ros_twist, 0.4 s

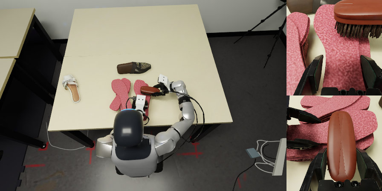R 351 -120 135, 17 84 -51, 98 -22 -3, 43. L 308 -40 94, 88 -11 -47, -17 -98 -8, 59. Camera -139 -43 1031, 46 -1 -89, -5 -100 -1

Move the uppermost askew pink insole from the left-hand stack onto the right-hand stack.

right_twist: {linear: {x: -0.003, y: 0.016, z: -0.003}, angular: {x: 0.03, y: -0.01, z: 0.06}}
right_gripper: {position: 0.000}
left_twist: {linear: {x: -0.012, y: -0.028, z: -0.005}, angular: {x: 0.01, y: 0.04, z: 0.05}}
left_gripper: {position: 0.045}
